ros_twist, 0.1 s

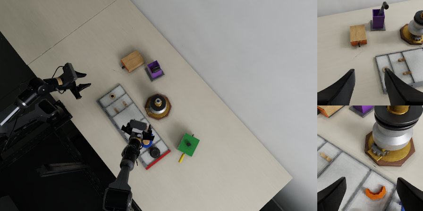R 314 -22 85, 55 41 -72, 55 -84 -6, 76. L 229 284 227, 73 -14 -67, -20 -98 -1, 45. Camera 278 -204 1387, 12 16 -98, 79 -61 0

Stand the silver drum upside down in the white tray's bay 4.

right_twist: {linear: {x: 0.132, y: 0.019, z: 0.065}, angular: {x: -0.02, y: -0.08, z: 0.04}}
right_gripper: {position: 0.088}
left_twist: {linear: {x: 0.000, y: 0.000, z: 0.000}, angular: {x: 0.00, y: 0.00, z: 0.00}}
left_gripper: {position: 0.046}
